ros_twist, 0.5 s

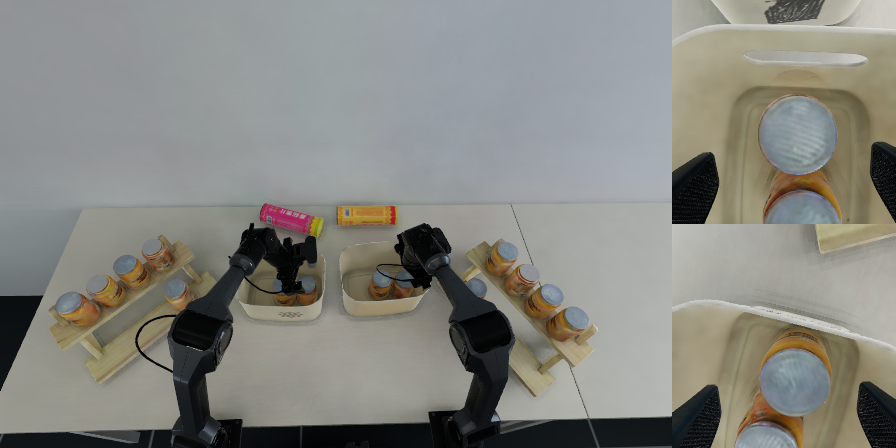R 397 -225 149, 15 -13 -98, -94 -31 -11, 80. L 390 91 141, 3 -33 -94, -100 -5 -2, 83. Camera -84 21 1085, 57 -3 -82, -4 -100 1

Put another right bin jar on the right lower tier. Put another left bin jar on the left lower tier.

right_twist: {linear: {x: -0.001, y: -0.001, z: 0.001}, angular: {x: 0.00, y: 0.00, z: 0.00}}
right_gripper: {position: 0.080}
left_twist: {linear: {x: 0.000, y: 0.001, z: 0.001}, angular: {x: 0.00, y: 0.00, z: 0.00}}
left_gripper: {position: 0.084}
